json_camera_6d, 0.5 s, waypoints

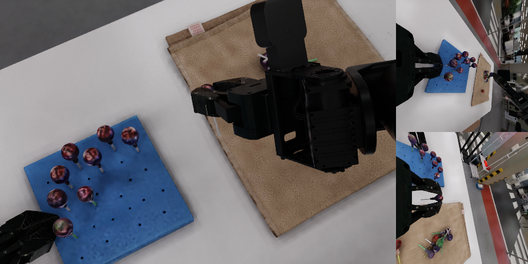R 17 -58 707, -46 -20 87, 87 -30 39, 24. L -215 133 727, 52 -29 81, 74 63 -25, 0. Camera 745, 0 -41 -91
{"right": {"position": [0.017, -0.058, 0.707], "rotation": [-0.180, -0.934, -0.308, 0.871, -0.296, 0.391], "gripper": 0.024}, "left": {"position": [-0.215, 0.133, 0.727], "rotation": [0.436, -0.721, -0.538, 0.736, 0.630, -0.249], "gripper": 0.000}}

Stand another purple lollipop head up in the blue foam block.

{"right": {"position": [-0.068, 0.012, 0.691], "rotation": [-0.143, -0.660, -0.737, 0.481, -0.697, 0.531], "gripper": 0.000}, "left": {"position": [-0.217, 0.149, 0.738], "rotation": [0.438, -0.744, -0.504, 0.742, 0.616, -0.265], "gripper": 0.000}}
